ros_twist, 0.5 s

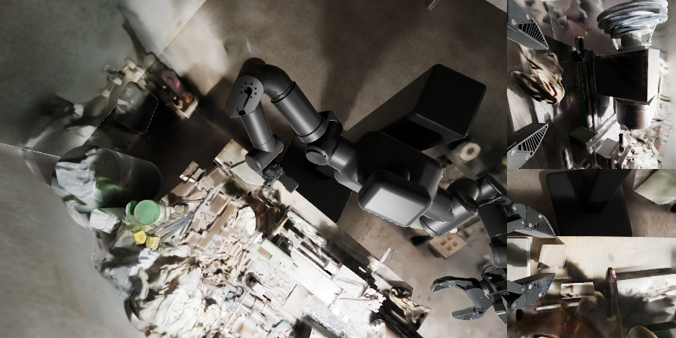R 148 -275 46, 6 28 -96, 98 -20 0, 59. L 262 445 232, 74 -30 -60, -37 -93 1, 108. Camera 278 -325 1176, -12 -6 -99, -49 87 1

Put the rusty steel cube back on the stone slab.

right_twist: {linear: {x: 0.001, y: 0.008, z: -0.049}, angular: {x: 0.00, y: 0.00, z: 0.00}}
right_gripper: {position: 0.057}
left_twist: {linear: {x: 0.000, y: 0.000, z: 0.000}, angular: {x: 0.00, y: 0.00, z: 0.00}}
left_gripper: {position: 0.108}
